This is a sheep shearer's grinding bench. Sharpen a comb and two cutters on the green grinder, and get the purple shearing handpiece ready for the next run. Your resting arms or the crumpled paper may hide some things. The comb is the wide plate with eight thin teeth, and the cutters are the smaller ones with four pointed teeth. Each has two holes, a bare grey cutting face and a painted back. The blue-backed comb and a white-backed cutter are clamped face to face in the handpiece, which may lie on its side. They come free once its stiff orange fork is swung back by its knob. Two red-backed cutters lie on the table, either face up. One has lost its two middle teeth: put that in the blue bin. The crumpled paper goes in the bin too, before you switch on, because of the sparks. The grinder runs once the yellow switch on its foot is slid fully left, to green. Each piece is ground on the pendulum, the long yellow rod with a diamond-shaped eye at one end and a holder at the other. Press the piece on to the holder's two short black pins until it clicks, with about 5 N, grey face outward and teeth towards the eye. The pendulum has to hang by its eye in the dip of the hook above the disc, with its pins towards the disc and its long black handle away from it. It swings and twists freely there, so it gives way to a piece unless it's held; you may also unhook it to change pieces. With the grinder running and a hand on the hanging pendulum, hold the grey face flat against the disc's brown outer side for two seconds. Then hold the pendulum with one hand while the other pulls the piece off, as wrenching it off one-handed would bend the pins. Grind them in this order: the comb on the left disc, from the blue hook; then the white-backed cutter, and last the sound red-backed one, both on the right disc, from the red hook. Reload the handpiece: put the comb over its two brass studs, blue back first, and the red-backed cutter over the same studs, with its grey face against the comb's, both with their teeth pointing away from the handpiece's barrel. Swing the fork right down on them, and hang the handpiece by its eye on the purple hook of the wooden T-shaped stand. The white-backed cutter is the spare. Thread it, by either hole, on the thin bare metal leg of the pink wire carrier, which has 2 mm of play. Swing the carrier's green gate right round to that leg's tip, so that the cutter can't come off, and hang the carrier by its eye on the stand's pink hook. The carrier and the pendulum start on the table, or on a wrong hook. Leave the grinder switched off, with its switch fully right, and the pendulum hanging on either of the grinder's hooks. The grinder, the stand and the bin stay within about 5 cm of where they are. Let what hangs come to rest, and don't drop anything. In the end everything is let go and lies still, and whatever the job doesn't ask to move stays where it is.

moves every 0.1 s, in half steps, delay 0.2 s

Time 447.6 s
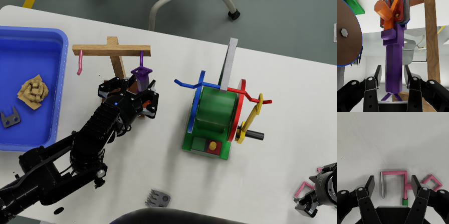C569 R587754291485598513564500577068e606647240 L486708348535550579592497461046e415672263

hold
hold
R500512502
R498524502500500502500
R496526503
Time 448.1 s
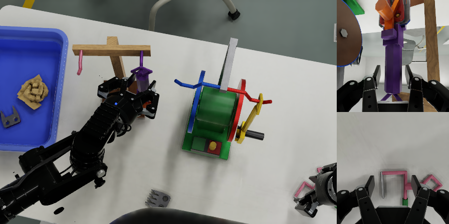C569 R587755291485598513564500577068e606647241 L486708348535551579592498461048e415672263

R496522501
R498516500
R498512498
R498506500
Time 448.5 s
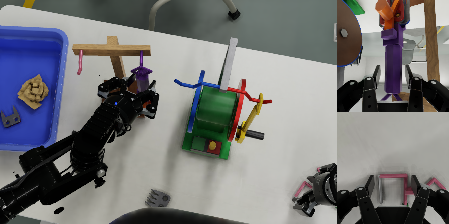C569 R587759292485598513564500577068e604650242 L486708348535551579592498461048e415672263

hold
hold
hold
R500500500500500502460
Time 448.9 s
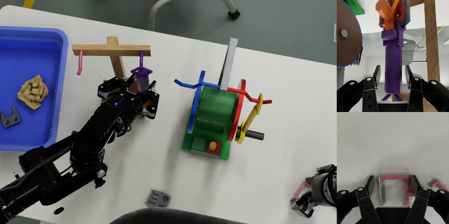C569 R587760292484598513564500577068e603651242 L486708348535551579592498461048e415672263

R500500500500500502460
R502500500500500500460
R502498500500500500460
R502498500500500500460
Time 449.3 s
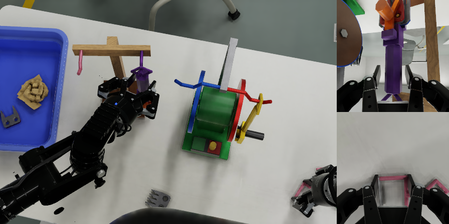C569 R586760292484598513564501577054e603651242 L486708348535551579592498461048e415672263

R502498500500500500460
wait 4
R500482500 L492488481
R500462500 L485478464
R499434504502498500490 L472472444493500497500
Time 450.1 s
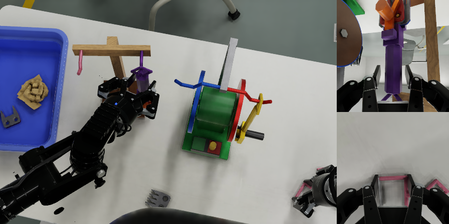C569 R586760291484598512564501577054e604650241 L486708348535550579592497461048e414672262

R497414507506494501490 L465468429488502492500
R484418509513480504490 L475478438476502484500
R475432507517470503490e527444491 L485496448465502477500
R464446503519462504490e520454496 L498498462460502473500e494500473
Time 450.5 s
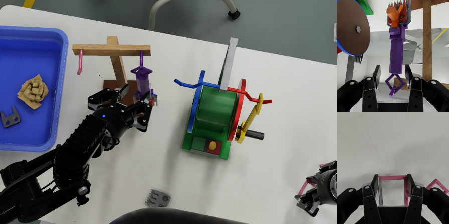C569 R584747291482597514560500580054e610642239 L482702337539553575591490460048e407669256

R461450508522460506490 L503502465456500472500e506510480
R456458507524458505490 L513498463453496469500
R454462503524456505490 L513496465453496471500
R451460500524456505490 L514492467451496471500
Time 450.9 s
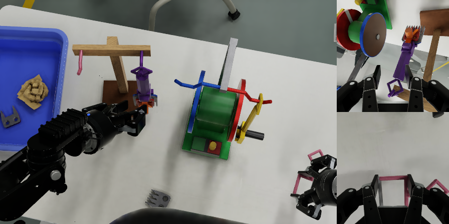C569 R576736293473594521536489593054e614634237 L482702328552565556586460468048e405669251

R449458500524456505490 L516486466449494471500
R447456499526454505490 L515480464450492473500e475466538
R447456499526452507490 L515476462448494474500e449434549
R446456497526452507490 L502478467447494478500
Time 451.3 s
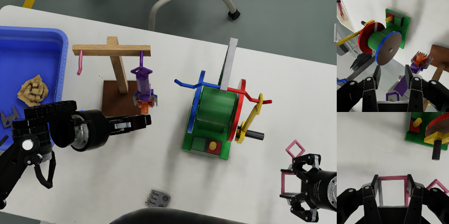C569 R565728293462589526504473596054e615630235 L486700320565568532574433492048e406668254

R448456496527454505490 L502474469447490478500
R445454493526454505490 L505472464447490478500e469442527
R447452492526454505490 L503470463449490478500
R447452492527454505490 L503468465449490478500
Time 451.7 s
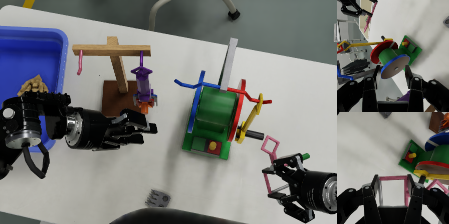C569 R554719292449582526473456585054e616627235 L489695311578562508558423526048e398657261

R447452490526456505490 L506470460444490477500e482460512
R447452490526456505490 L505468462445490479500e484460511
R445450491527454505490 L503466467447490478500
R442450487527454505490 L505464464444490477500
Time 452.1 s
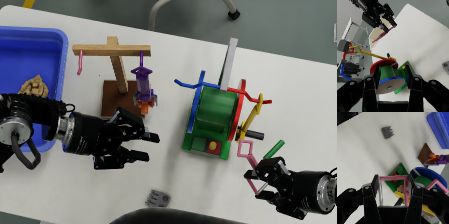C569 R543710290438576522449441563054e616625236 L491689302588546491541432561048e395650263

R442450487528454507490 L506466460444490477500e490476502
R442446485528452507490 L514468460444492477500
R442444483529450504490 L523466465444492477500
R448450484526456505490 L547478470460496484500
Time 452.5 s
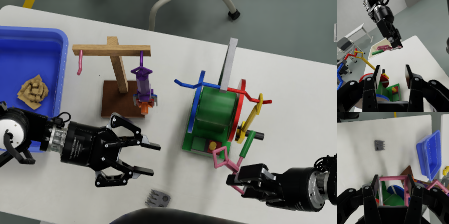C569 R531700288430570514436430530054e615624239 L493681294596524483526457587048e393646264

R454458485522464506490 L562490473476500491500e520518529
R469472490515476503490 L558488482490500492500e519508535
R480482494509486502490 L542492494
R489492498504494501490 L520496498
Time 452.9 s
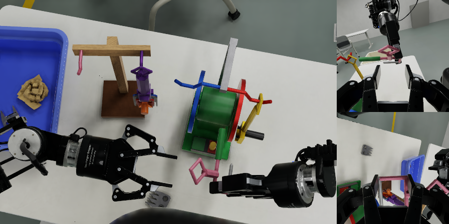C569 R522691284426567505433425499054e613623243 L502679289598510483519479596048e395649266

R494496499 L507496496
R496498501
L502496498
hold
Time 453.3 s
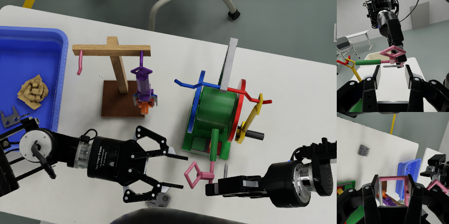C569 R520689284425566503434425494054e613623244 L506679288598509483519479596048e397650268

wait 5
L516502499498498498480
L534506495498494498480
L537504491497494496487
L531502492495494497500e511506514
